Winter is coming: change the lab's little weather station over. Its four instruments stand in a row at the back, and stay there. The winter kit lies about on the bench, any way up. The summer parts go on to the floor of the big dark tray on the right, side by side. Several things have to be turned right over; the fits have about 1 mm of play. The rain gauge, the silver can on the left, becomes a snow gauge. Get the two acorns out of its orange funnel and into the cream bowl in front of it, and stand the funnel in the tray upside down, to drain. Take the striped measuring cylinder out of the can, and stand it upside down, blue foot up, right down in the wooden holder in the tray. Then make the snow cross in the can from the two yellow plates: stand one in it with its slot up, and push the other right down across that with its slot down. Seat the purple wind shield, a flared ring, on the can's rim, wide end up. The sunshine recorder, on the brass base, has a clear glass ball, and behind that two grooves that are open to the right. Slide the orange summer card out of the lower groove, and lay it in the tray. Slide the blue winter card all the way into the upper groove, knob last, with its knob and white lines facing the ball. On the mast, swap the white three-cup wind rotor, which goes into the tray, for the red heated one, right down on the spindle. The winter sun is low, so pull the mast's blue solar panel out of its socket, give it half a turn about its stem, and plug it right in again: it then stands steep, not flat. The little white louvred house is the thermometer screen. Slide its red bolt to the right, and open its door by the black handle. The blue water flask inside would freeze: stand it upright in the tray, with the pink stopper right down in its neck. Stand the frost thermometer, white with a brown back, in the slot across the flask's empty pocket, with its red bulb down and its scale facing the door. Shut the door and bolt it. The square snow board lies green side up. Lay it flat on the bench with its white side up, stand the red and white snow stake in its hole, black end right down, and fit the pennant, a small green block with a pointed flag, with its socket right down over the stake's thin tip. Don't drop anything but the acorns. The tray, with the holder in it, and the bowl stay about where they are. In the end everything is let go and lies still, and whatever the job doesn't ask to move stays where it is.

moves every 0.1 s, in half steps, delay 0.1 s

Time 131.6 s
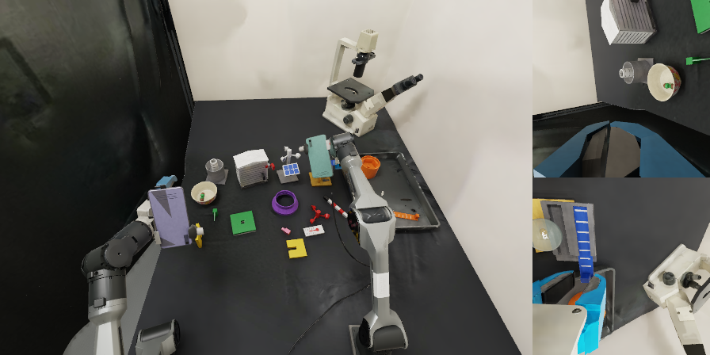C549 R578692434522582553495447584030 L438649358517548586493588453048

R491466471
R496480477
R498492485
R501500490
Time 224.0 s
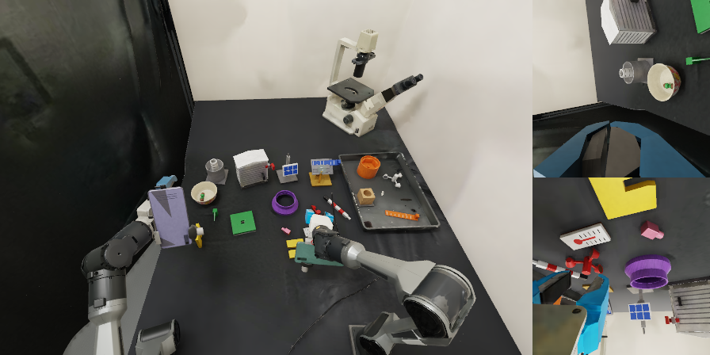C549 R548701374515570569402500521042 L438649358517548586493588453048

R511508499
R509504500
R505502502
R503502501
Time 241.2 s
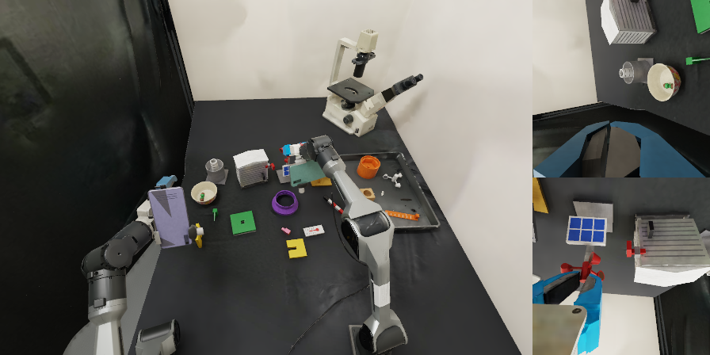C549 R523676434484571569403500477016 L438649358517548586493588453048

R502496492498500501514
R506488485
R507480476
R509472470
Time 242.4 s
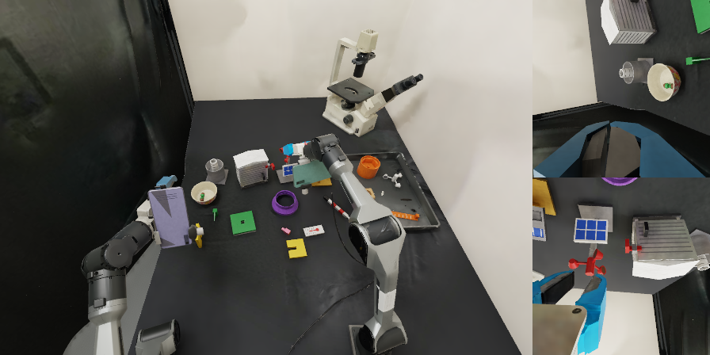C549 R525669428484570569403500477032 L438649358517548586493588453048

hold
hold
hold
hold
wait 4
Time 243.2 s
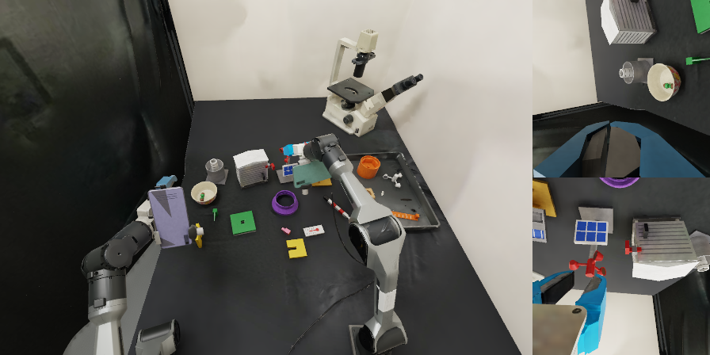C549 R525670427484571569403500477032 L438649358517548586493588453048

hold
L500504512498504505500
L500508525496508514500
L500512541497514524500
L499518556496516534500
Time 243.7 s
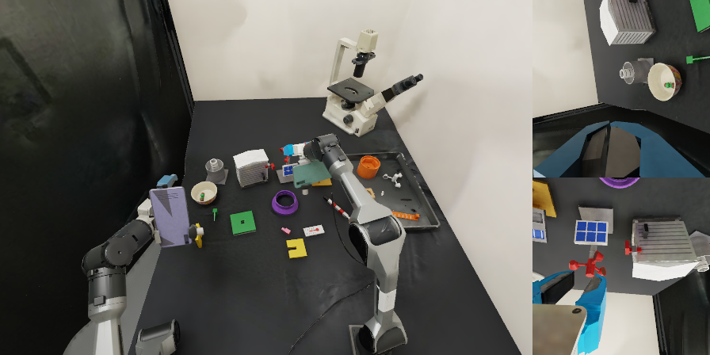C549 R525670427484571568403500477032 L438649359517548586491588453048

L497522568497520540500
L495524574497522545500
L499524576498524547500
L501526577498526547500
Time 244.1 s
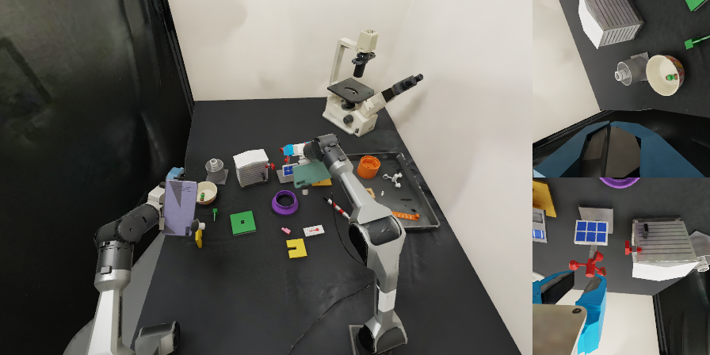C549 R525670427484571568403500477032 L439654370517556581466581452048

L503526576498526547500
L503524576500528546500
L506524577500528546500
L506526577500528546500
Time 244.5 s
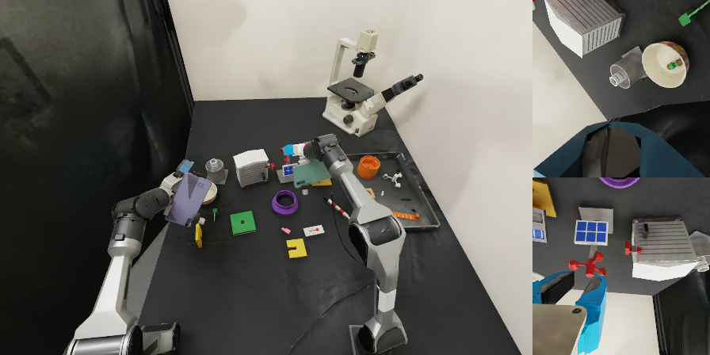C549 R525670427484571568403500477032 L439660382515562577441568457048

L508526576500528546500
L506528577502528545500
L506528577502528545500
L508526576502530545500
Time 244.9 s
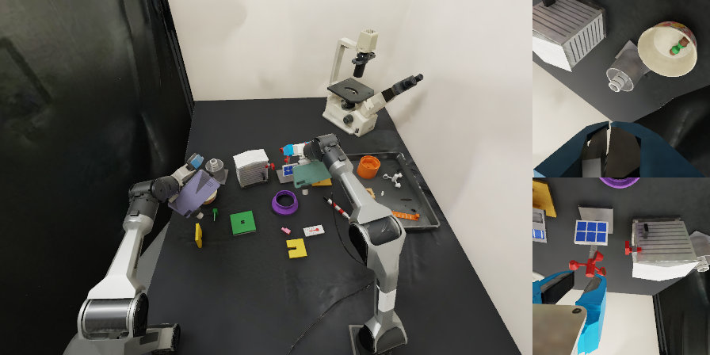C549 R525670427484571568403500477032 L440665392512566575423554465048

L509528575502530545500
L509528575502530545500
L510532577503530542500
L510534577503530542500
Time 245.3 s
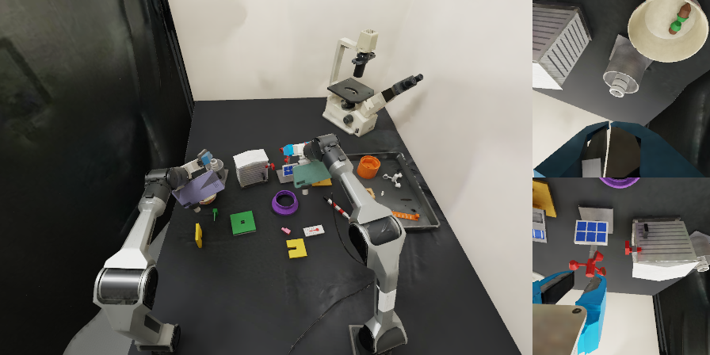C549 R525670427484571568403500477032 L442672406509569572407531482048

L511534574503528539500
L509530566503526535500
L507522553504520528500
L505516543503514521500
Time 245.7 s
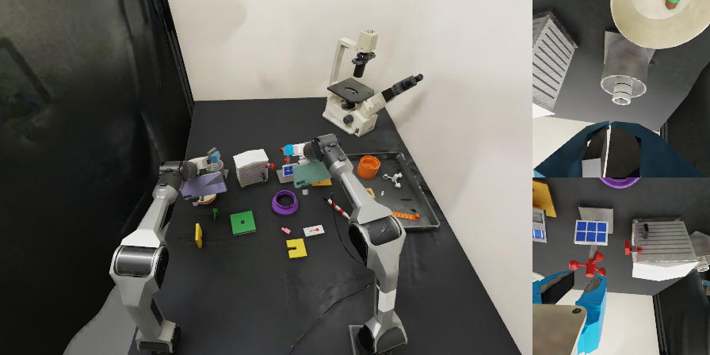C549 R525670427484571568403500477032 L444679415507571571401514495048

L506512536504510516500
L506510531504508511500
L506508527503508510500
L504506523503506510500
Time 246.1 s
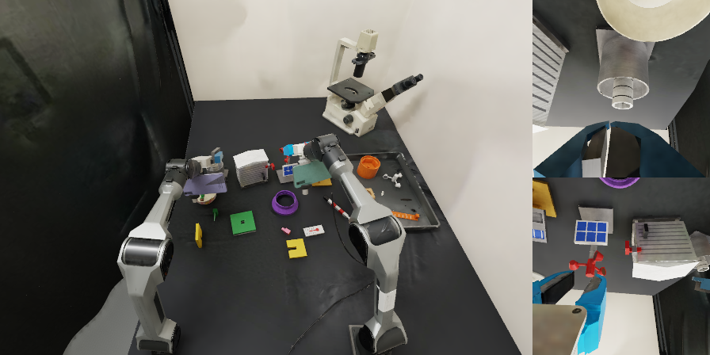C549 R525670427484571568403500477032 L444683421505571570400505502048

L503502519504506507500
L504502516503504505500
L505502518505504504500
L504504520
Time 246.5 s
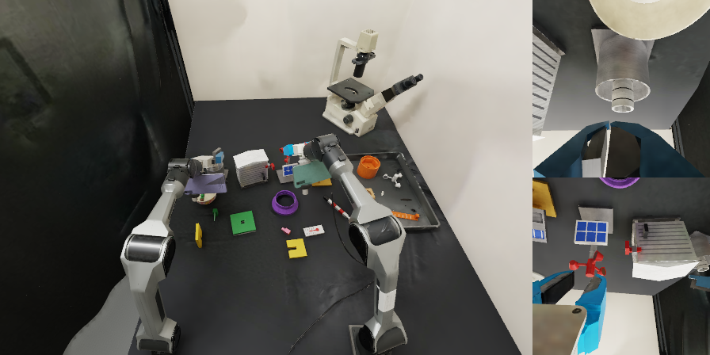C549 R525670427484571568403500477032 L444685423504571570400502505048

L505502518
L504498511
L505494509
L504492507
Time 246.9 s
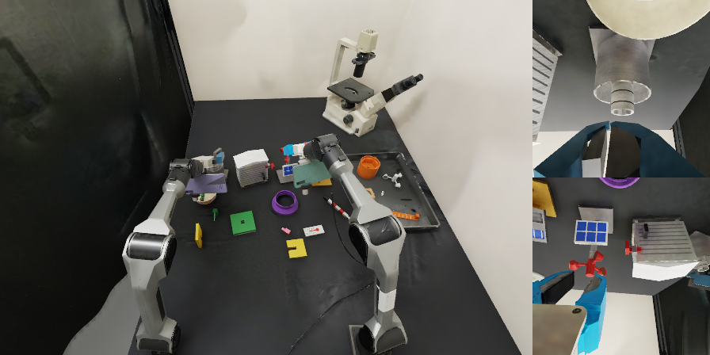C549 R525670427484571568403500477032 L444686425504571570400501505048

L504492507
L504492507
L504492507
L504492507
L504494507
L504494507
L503494505
L503496505
L503496505
L503496505
L503496505
L502496503
L504498503
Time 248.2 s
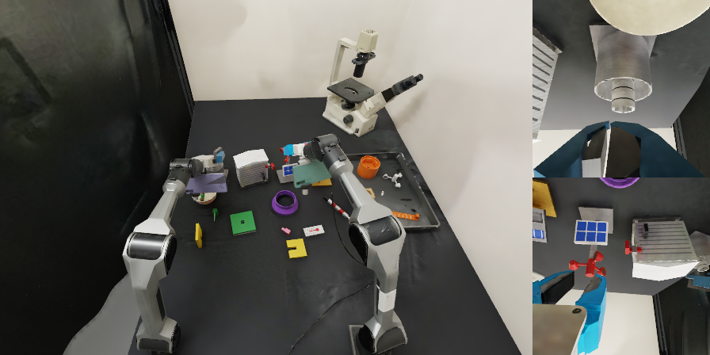C549 R525670427484571568403500477032 L445685425505570571400501505048

hold
hold
hold
hold
hold
